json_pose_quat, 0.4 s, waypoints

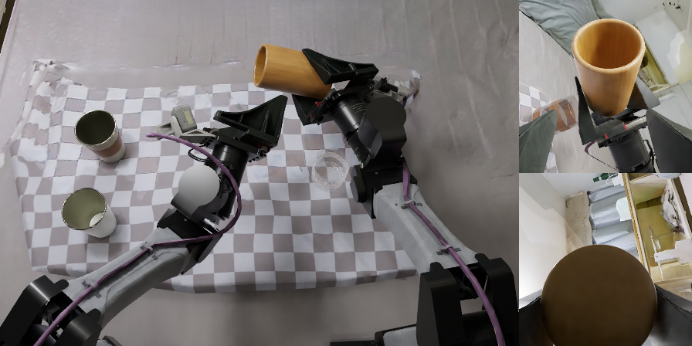R 462 -108 245, 92 40 2, -13 34 -93, 71. L 389 -44 242, 92 -34 18, -29 -30 91, 87. Camera 7 -23 855, 40 0 -92, -5 -100 -2
{"right": {"position": [0.462, -0.108, 0.245], "rotation": [0.657, -0.506, 0.486, -0.276], "gripper": 0.071}, "left": {"position": [0.389, -0.044, 0.242], "rotation": [0.532, 0.587, 0.257, 0.554], "gripper": 0.087}}

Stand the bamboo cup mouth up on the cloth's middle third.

{"right": {"position": [0.458, -0.102, 0.233], "rotation": [0.651, -0.511, 0.496, -0.263], "gripper": 0.030}, "left": {"position": [0.397, -0.050, 0.239], "rotation": [0.523, 0.590, 0.260, 0.557]}}
